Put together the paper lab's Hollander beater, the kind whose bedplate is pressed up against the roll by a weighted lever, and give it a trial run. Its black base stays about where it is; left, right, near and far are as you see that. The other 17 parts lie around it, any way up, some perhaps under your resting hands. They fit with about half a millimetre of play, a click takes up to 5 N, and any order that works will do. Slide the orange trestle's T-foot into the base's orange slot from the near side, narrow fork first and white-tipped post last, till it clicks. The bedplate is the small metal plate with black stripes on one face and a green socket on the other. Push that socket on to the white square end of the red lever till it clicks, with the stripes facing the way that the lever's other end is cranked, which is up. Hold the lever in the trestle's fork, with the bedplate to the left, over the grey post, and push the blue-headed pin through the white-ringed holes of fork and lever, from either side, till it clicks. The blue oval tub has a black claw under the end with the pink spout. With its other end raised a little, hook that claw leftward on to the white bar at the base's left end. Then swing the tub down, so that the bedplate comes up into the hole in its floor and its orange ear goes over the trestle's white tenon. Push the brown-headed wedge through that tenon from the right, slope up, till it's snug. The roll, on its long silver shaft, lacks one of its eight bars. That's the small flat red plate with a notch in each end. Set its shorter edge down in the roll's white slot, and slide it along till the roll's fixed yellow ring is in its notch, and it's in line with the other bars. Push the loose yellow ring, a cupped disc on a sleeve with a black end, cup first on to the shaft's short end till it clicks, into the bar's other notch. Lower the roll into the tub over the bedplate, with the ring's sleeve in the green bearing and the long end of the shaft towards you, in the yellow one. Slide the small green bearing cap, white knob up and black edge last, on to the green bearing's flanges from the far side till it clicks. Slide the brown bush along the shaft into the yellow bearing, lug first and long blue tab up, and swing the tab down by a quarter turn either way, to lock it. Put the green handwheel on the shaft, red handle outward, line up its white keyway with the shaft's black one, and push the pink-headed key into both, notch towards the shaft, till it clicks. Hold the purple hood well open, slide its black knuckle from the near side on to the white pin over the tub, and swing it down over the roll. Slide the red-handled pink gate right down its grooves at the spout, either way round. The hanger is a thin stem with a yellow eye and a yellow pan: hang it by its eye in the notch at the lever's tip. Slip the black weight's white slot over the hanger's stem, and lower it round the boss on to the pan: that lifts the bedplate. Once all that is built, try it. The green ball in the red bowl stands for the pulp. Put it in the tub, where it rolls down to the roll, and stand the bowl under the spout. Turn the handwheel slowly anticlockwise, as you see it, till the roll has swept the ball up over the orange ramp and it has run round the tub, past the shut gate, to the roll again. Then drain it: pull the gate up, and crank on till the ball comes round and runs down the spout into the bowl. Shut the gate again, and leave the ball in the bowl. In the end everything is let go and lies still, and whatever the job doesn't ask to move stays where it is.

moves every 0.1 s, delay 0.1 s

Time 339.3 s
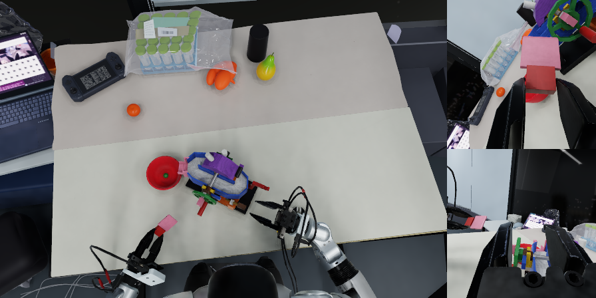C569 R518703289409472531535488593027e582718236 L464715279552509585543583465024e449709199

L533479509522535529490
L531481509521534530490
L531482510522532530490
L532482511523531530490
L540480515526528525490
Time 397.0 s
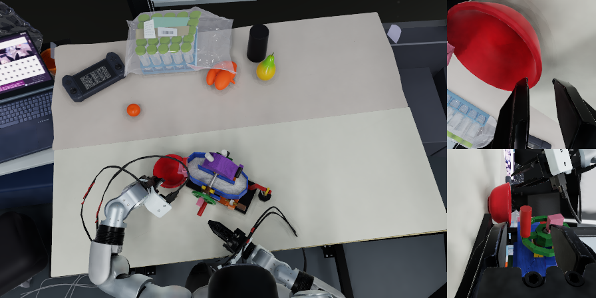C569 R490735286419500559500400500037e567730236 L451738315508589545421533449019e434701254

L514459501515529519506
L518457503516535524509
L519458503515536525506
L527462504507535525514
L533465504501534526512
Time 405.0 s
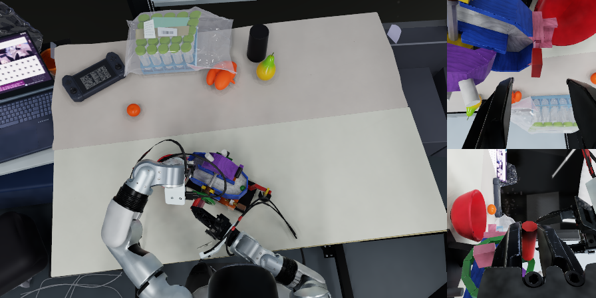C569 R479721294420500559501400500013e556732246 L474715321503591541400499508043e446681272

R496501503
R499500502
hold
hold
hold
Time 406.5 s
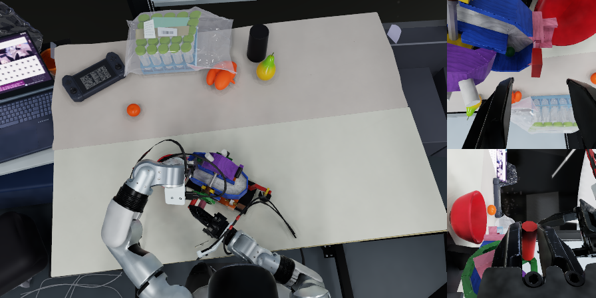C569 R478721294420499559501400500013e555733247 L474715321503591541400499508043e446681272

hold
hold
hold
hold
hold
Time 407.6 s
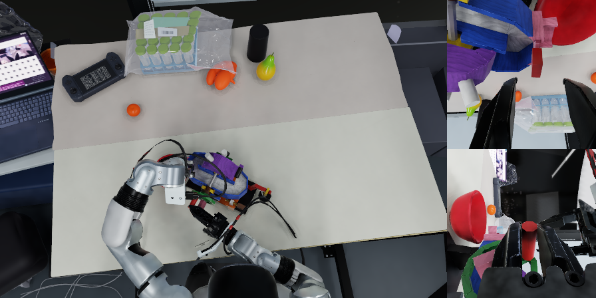C569 R478721294420499560501400500013e555733247 L474717322502591541400498508031e447682273

L500510505500500500495
L501509505500500500495
L501510505
L501506503
L501506502
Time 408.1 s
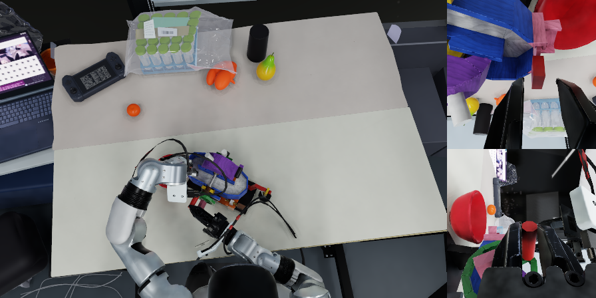C569 R478721294420499560501400500013e555733247 L474721324501591541400498507026e448684274

L502507503
L502508503
L501507503
L501506502
L502504501499501500475
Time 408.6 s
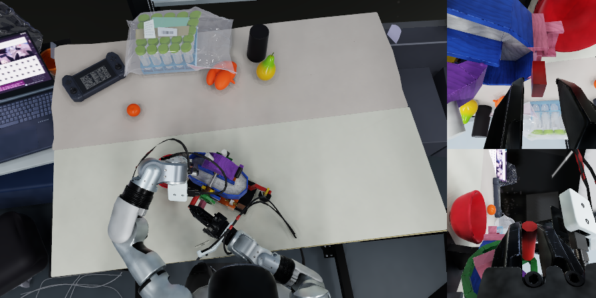C569 R478721294420499560501400500013e555733247 L474723325501591541400498507018e449686274

L502502500499501500475
L501501500500501500489
L501501500500500500492
L501501500500500500492
L500501500500500500492
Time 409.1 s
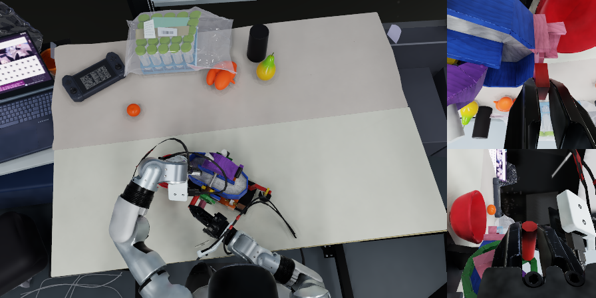C569 R478721294420499560501400500013e555733247 L474724325502591541400499508009e449686275

L500499500
L500498500
L500496500
L501494500
L501491500
L501491500
L501490500
L500490500
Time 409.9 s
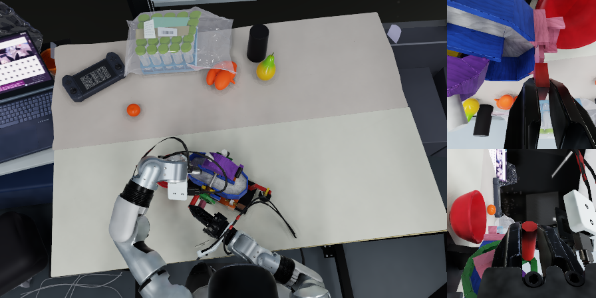C569 R478721294420499560501400500013e555733247 L474721325502591541400498508009e449684275

L500490500
L501490500
L500493500
L500496500
L500497500
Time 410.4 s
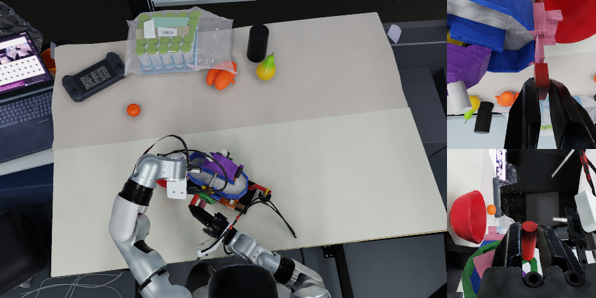C569 R478721294420499560501400499013e555733247 L474718325502591541400499508009e450682275

L500497500
L501497500
hold
hold
hold
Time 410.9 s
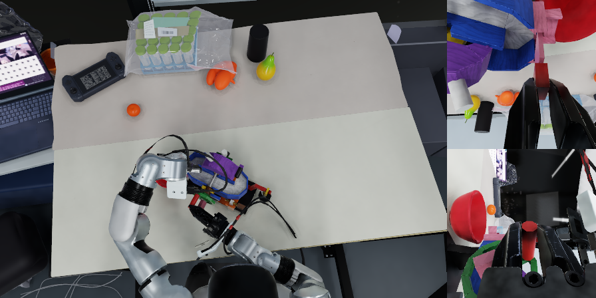C569 R478721294420499560501400499013e554733247 L474718325502591541400498508009e450682275

hold
R498502501
R495503502
R494505503
R494506502
R494507502
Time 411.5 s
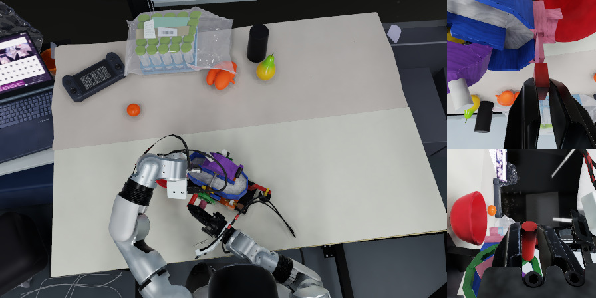C569 R476722295420499560501400499013e553733247 L474718325502591541400498508010e450682275

R494508502
R495509502
R496509501
R497509501
R497510500
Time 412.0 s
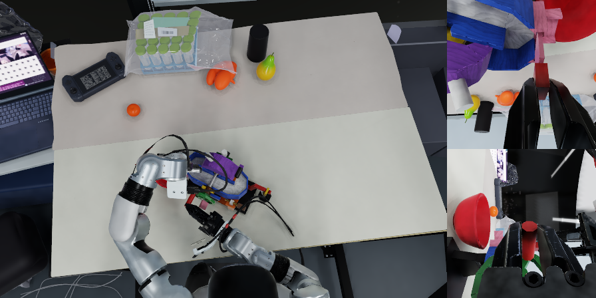C569 R475725296420498560501400499013e552733248 L474718325502591541400498508010e450682275

R498511500
R498512500
R499512499
R500512499
R501512498
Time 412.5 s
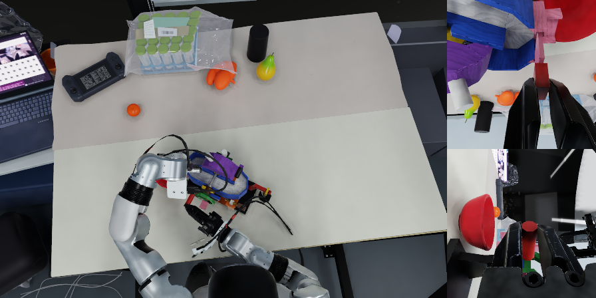C569 R474728296420498559502400498013e552733247 L474718325502591541400498508010e450682275

R502513498
R503513497
R504513497
R505512497
R505510497
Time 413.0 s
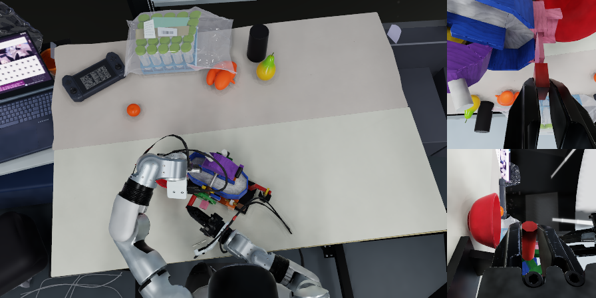C569 R476732296419498559501400498013e553733246 L474718325502591541400498508010e450682275

R505509496
R505508496
R506507495
R506507495
R507505495
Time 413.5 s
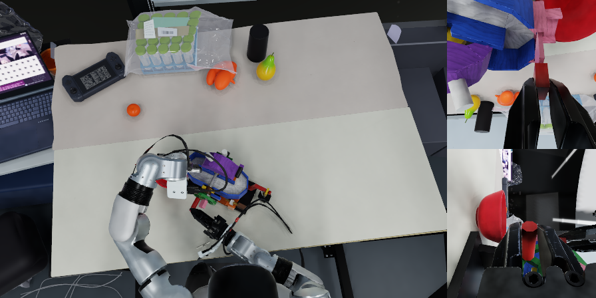C569 R478735294420499559500400499013e555733245 L474717325502591541400498508010e450682275

R507503495
R507502495
R507501495
R507500495
R507500495
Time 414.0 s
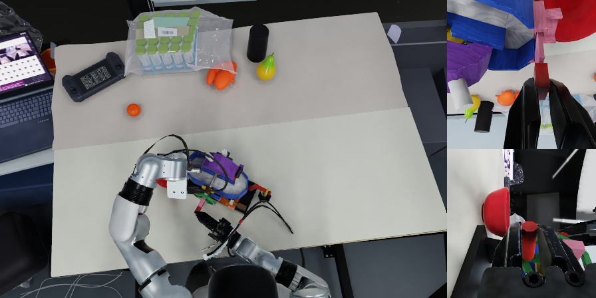C569 R481735293419499559500400498013e558733243 L474717325502591541400498508010e450682275

R507499495
R507498496
R507497496
R507496496
R507496496
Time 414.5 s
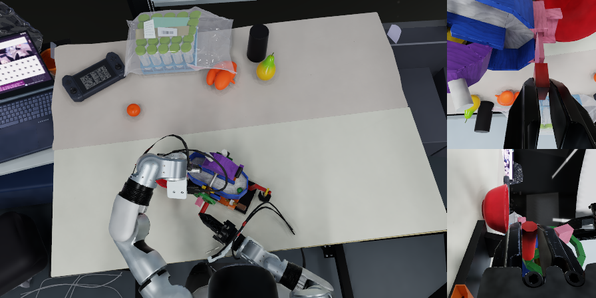C569 R484735291419499559500400498013e561732241 L474717325502591541400498508010e450682275

R506495496
R504497497
R502499498
hold
hold
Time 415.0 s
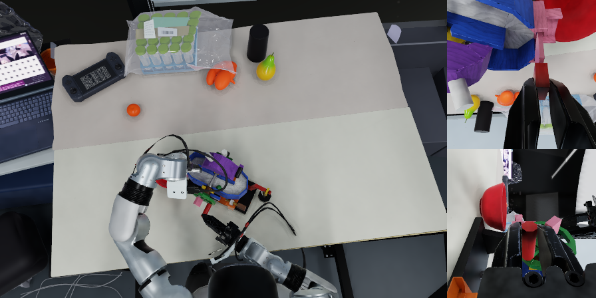C569 R486733291419499559500400498013e563732241 L474717325502591541400498508010e450682275

hold
hold
hold
hold
hold
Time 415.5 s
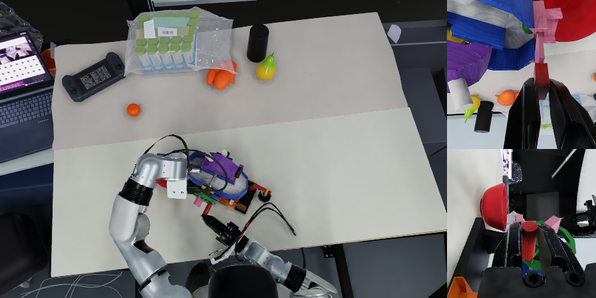C569 R486733290419499559501400499013e563732240 L474717325502591541400498508010e450682275

hold
hold
hold
hold
hold
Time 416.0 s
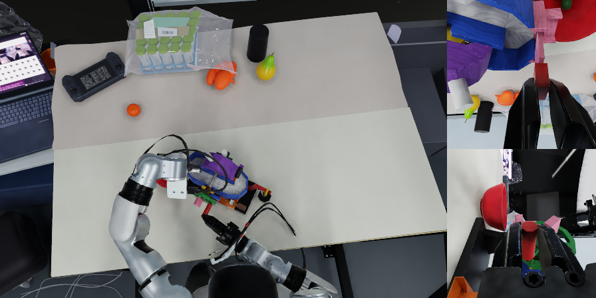C569 R486733290420499559501400499013e563732240 L474717325502591541400498508010e450682275

L500502500
L500503500
L499505500
L499506500
L499508500
L499508500
L499509500
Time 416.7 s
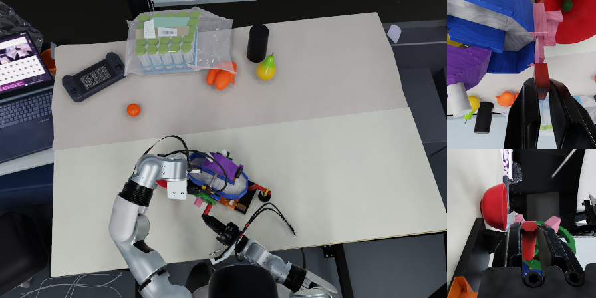C569 R486733290420499559501400499013e563732240 L474719325502591541400498508009e450683275

L499509500
L499509500
L500509500
L500509500
L500509500
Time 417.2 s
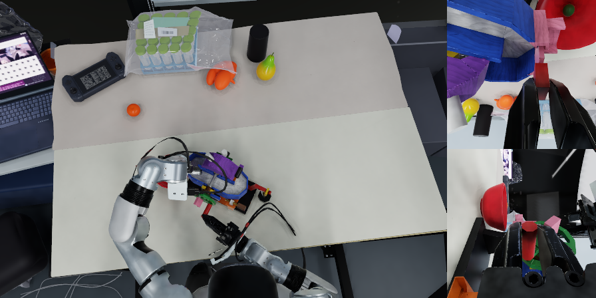C569 R486733290420499559501400499013e563732240 L474723325502591541400499508010e449685275

L500506500
L500504500
L500503500
L500503500
L500503500
L500503500
L500503500
L500503500
R500500500500500500514 L500502500500500500514
R500500500500500500514 L500500500
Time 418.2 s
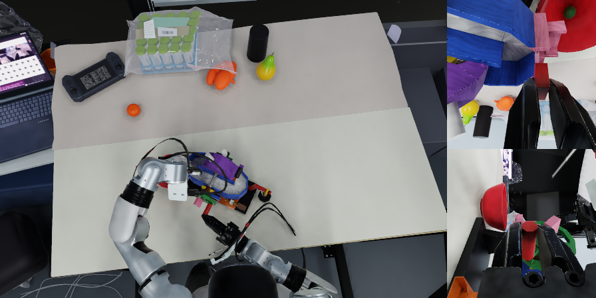C569 R486733290420499559501400499014e563732240 L474723325502591541400499508012e449686275

R500500500500500500510 L501500499500500500512
L501501498
L502501498
L501501498
L501501498
